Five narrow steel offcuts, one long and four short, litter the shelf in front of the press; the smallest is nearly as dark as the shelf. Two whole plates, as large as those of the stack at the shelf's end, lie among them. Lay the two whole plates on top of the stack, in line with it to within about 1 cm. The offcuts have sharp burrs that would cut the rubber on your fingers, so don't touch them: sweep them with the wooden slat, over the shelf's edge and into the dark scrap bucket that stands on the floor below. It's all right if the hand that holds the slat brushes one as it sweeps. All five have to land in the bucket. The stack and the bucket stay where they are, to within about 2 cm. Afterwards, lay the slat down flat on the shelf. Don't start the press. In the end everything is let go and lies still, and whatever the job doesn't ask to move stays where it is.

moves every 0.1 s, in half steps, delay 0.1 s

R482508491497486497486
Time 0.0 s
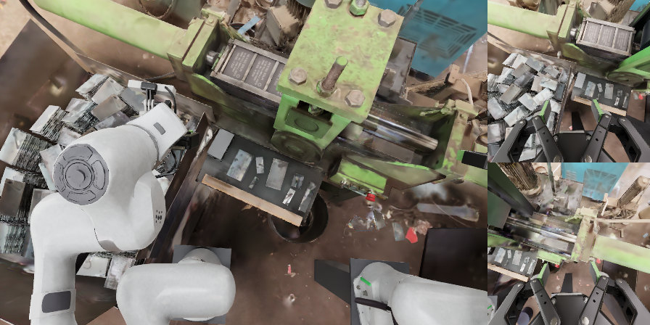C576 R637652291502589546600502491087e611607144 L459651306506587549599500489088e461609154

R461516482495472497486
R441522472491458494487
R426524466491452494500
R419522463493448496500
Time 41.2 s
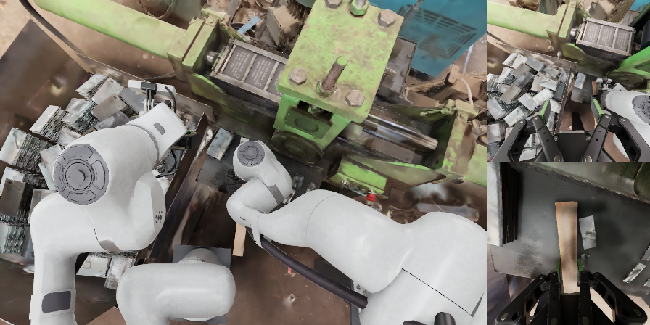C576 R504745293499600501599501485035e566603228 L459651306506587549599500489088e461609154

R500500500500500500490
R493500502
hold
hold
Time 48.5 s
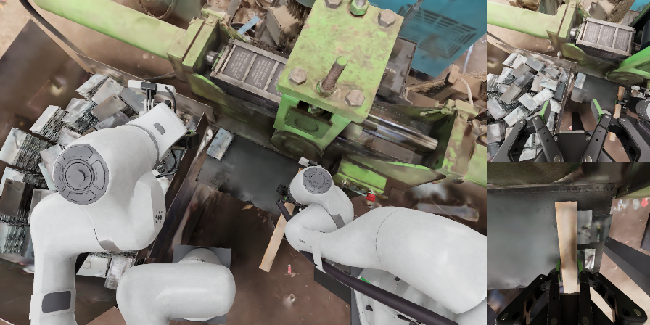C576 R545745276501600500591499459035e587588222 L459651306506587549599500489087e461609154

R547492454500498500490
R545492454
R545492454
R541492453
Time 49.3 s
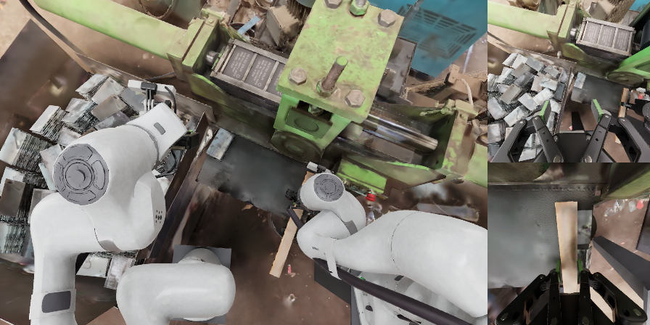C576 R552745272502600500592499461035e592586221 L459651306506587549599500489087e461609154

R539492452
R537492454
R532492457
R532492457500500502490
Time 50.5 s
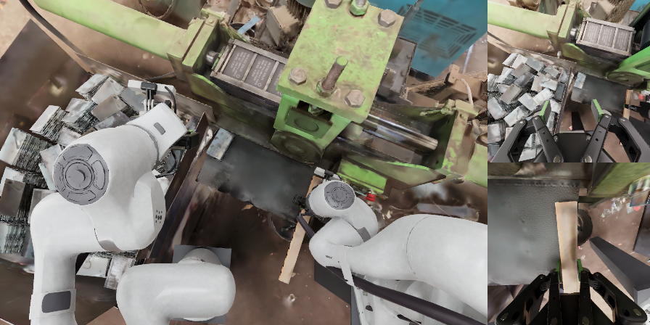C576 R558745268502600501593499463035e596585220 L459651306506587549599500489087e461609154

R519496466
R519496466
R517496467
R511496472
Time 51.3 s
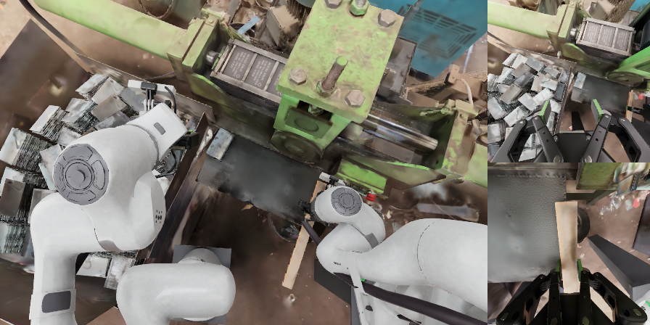C576 R562745263501600500592499462035e600584219 L459651306506587549599500489087e461609154

R492496506
R494496509
R494496507
R496498507
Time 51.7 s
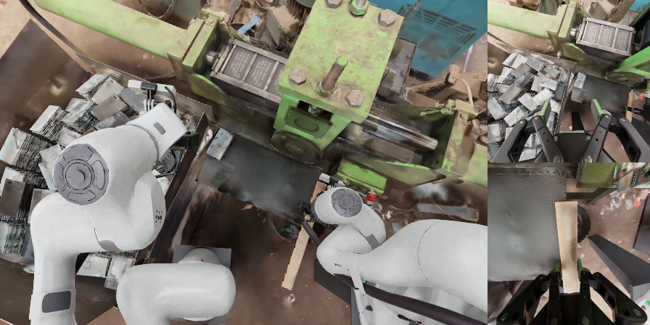C576 R561745263501600500592499462035e600584219 L459651306506587549599500489087e461609154

R497498505
R497500505
R497500503
R497500503
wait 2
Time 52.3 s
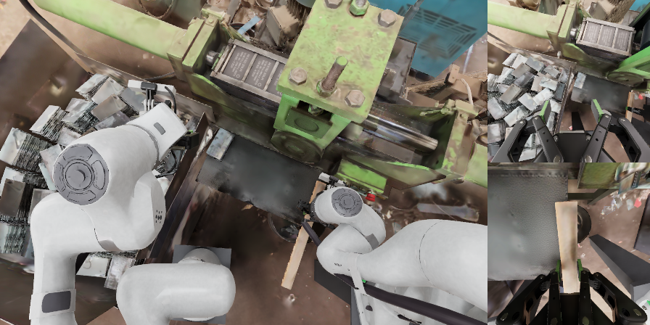C576 R561744263500600500592500462035e600583219 L459651306506587549599500489087e461609154

hold
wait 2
R491482504498492500490
R479460509498484500490
R459458516498472500490
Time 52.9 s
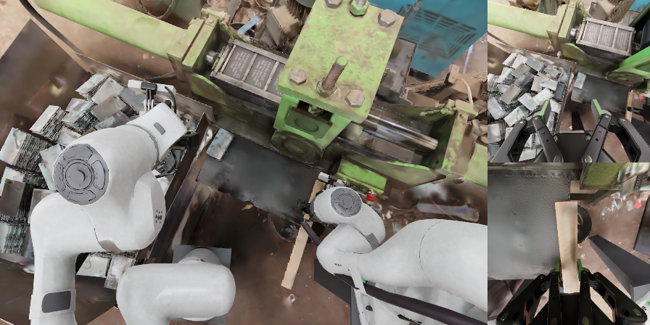C576 R559743264501600501594499465035e601583219 L459651306506587549599500489087e461609154

R440462524500462502490
R431476526500454502490
R426490524498448500490
R422502521497446497490
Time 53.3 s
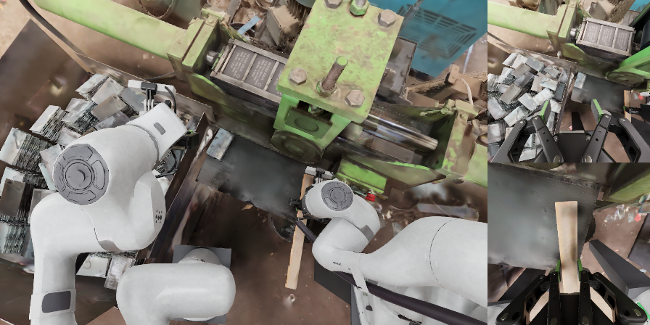C576 R550737268499600501599501485035e602583218 L459651306506587549599500489087e461609154

R421514525497446495490
R420522529497446495490
R422530531498448493490
R421532533498448493490
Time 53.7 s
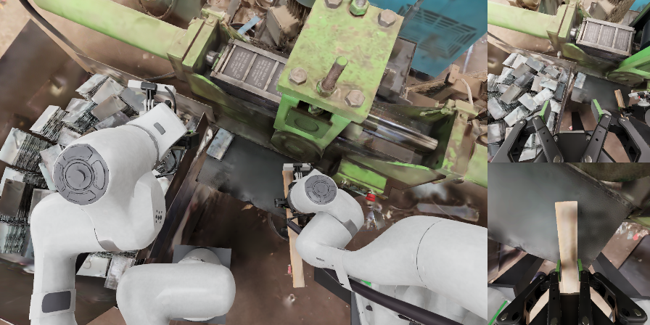C576 R538735271498600501599502512035e597584218 L459651306506587549599500489087e461609154

R421532533498448493490
R421532533497448495490
R423530534497448495490
R423530536497448495490
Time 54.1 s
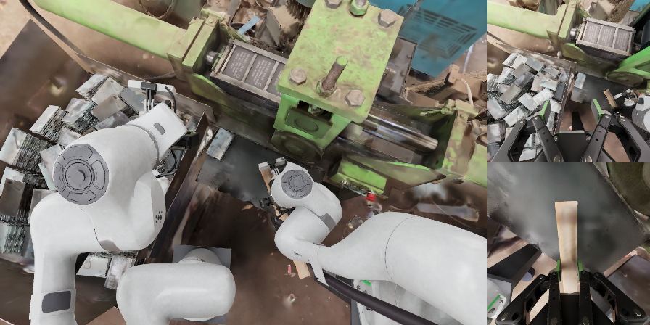C576 R527735275499600502592500538035e588587220 L459651306506587549599500489087e461609154

R423530534495448495490
R421532533495448497490
R421532533495446497490
R421534533495446497490
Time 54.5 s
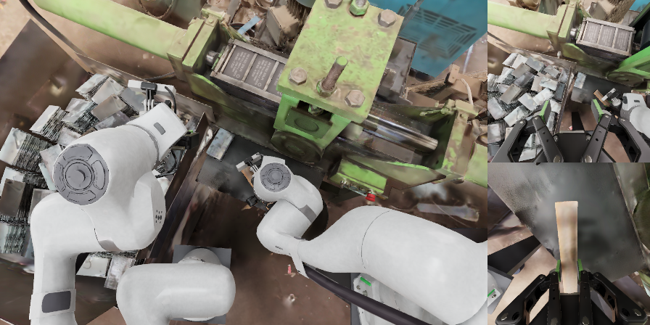C576 R517735279499600503581499558035e582590222 L459651306506587549599500489087e461609154

R420536531495446497490
R422536530495448495490
R429536527495454495490
R443536522495460495490
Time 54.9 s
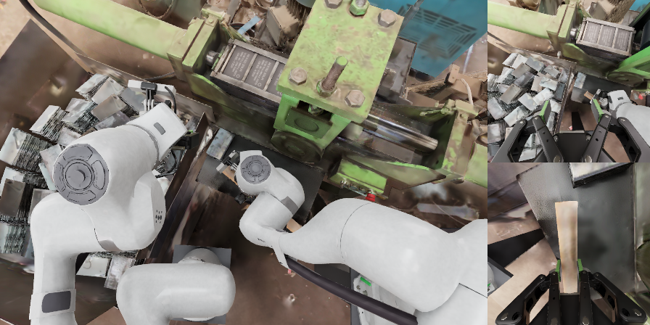C576 R505734283498600502563499577035e576594225 L459651306506587549599500489087e461609154

R455542522495468495490
R466548518495472495490
R474550514495476495490
R479550511495480495490
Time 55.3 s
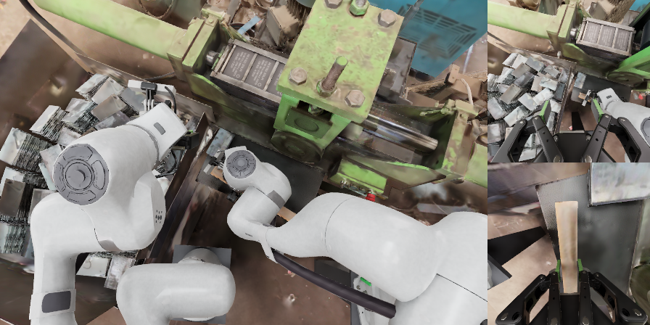C576 R498735286498600502552499586035e572598228 L459651306506587549599500489087e461609154

R484546506497484495490
R489546503497488495490
R494548500497490497490
R498550501495492497490
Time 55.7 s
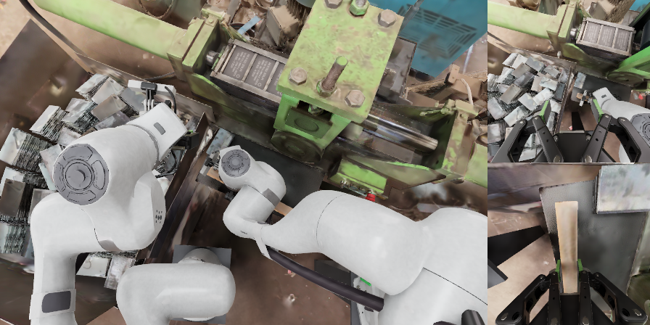C576 R496738287499600502547499588035e570600230 L459651306506587549599500489087e461609154

R498550501497494497490
R497546503497494497490
R495542503496494499490
R495538503496494499490
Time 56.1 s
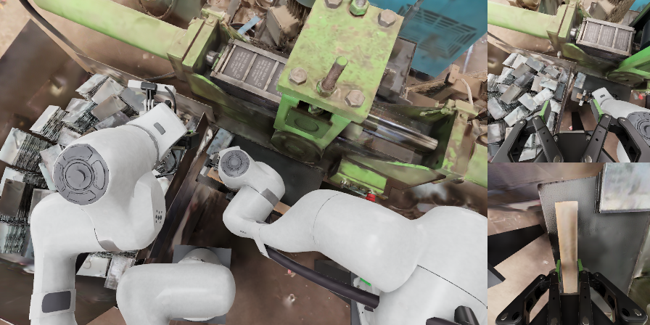C576 R496740287500600501546499589035e569601230 L459651306506587549599500489087e461609154

R496536501496494499490
R496536501
R496536501
R496532501
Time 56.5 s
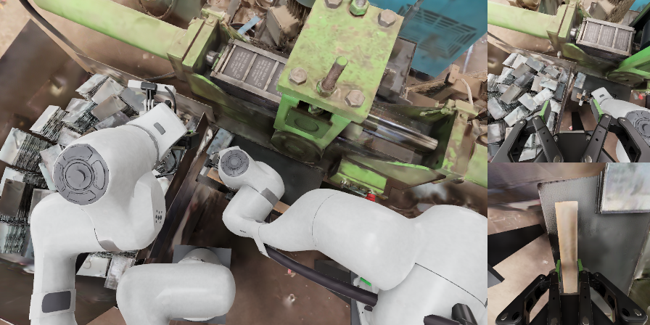C576 R496741287500600501545499589035e568601231 L459651306506587549599500489087e461609154

R495524503
R496512501
hold
R499494498
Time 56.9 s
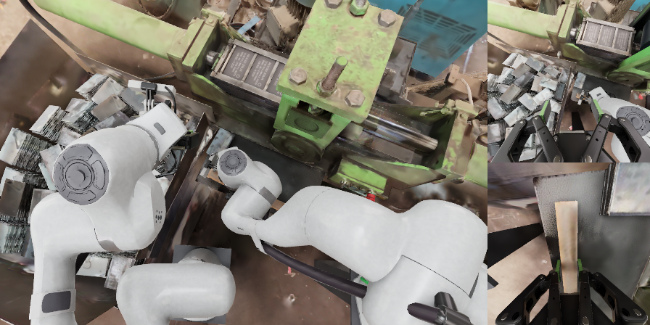C576 R496745288501600500544500590035e566604233 L459651306506587549599500489087e461609154

R501494496
R503494497
R503496497
R503496497
R503496497
R503496497
R503496497
R503496497
R503494497500502500526
R503492497500502500526
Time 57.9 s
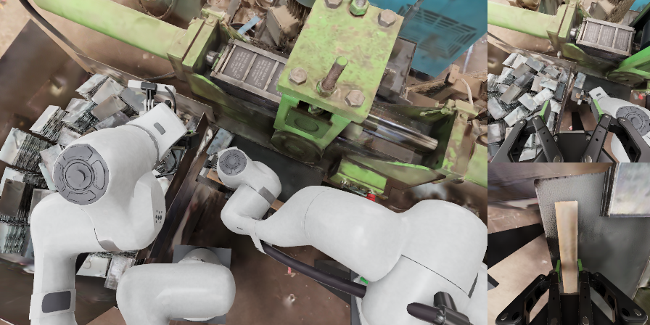C576 R495745288501600500544500590035e566604233 L459651306506587549599500489087e461609154

R503492497500502500526
R503492497500500500516
R505470495
R508448494
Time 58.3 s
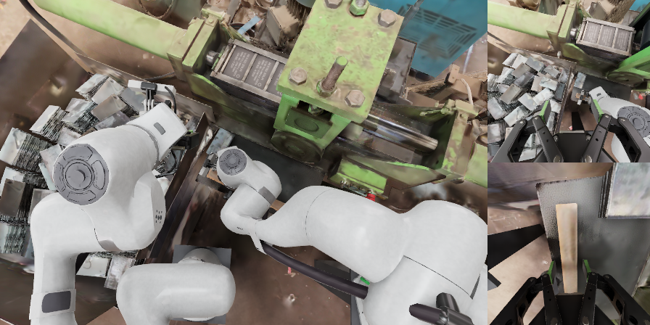C576 R495743288500600500544500590061e567603232 L459651306506587549599500489087e461609154

R514422477
R521402458
R530406442
R535418428
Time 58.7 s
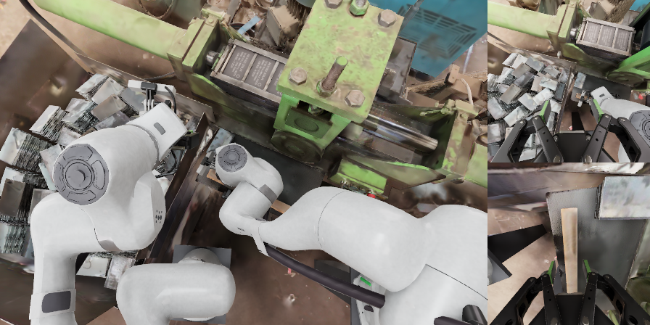C576 R494731286498600499543502590061e573598229 L459651306506587549599500489087e461609154

R536442433503502495500
R535462445503502495500
R529482466504502493500
R525496482504502493500
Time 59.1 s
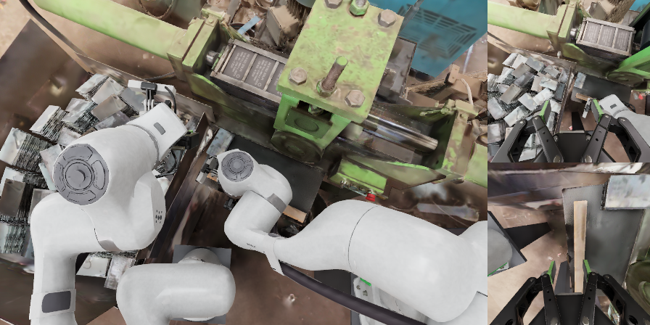C576 R496723278497600498543503590061e579592224 L459651306506587549599500489087e461609154

R520502493506502493500
R517504498506502493500
R515504498506502493500
R513502499506502493500
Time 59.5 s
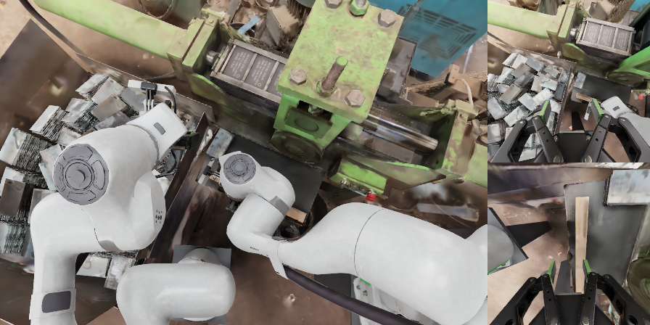C576 R497723276498600498543503590061e580591223 L459651306506587549599500489087e461609154

R511502499505502495500
R507500498
R505498497
R504496501
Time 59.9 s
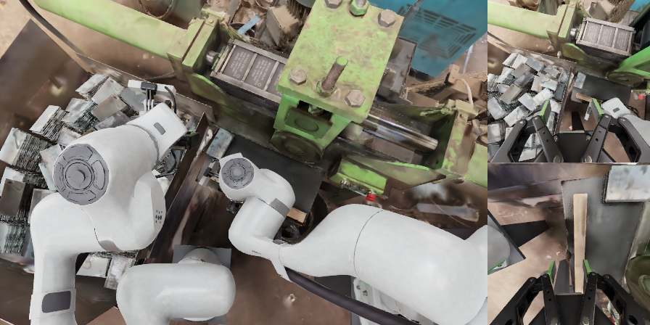C576 R498723276500600500544500590061e581591223 L459651306506587549599500489087e461609154

R501498502
hold
hold
hold
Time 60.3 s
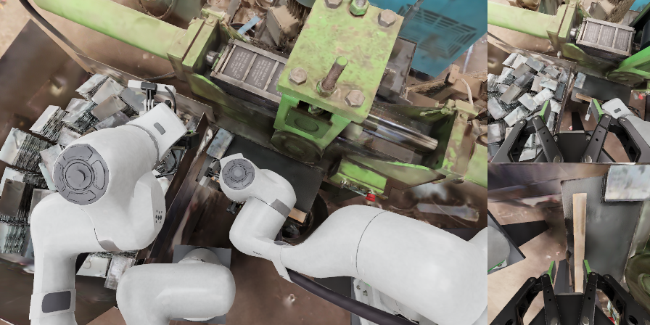C576 R499723276500600500544500590061e581591223 L459651306506587549599500489087e461609154

hold
hold
hold
hold
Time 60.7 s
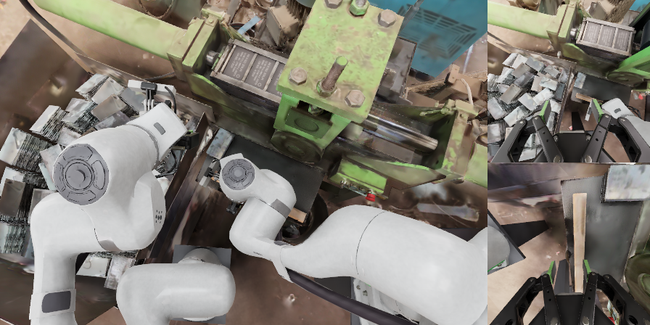C576 R499723276500600500544500590061e581591223 L459651306506587549599500489087e461609154

hold
hold
hold
hold
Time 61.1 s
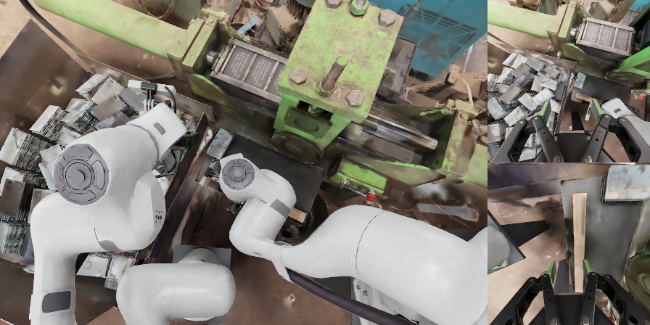C576 R499723276500600500544500590061e581591223 L459651306506587549599500489087e461609154

hold
hold
hold
hold
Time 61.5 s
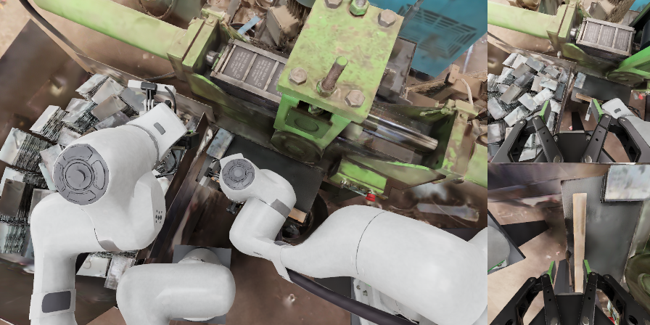C576 R499723276500600500544500590061e581591223 L459651306506587549599500489087e461609154

done
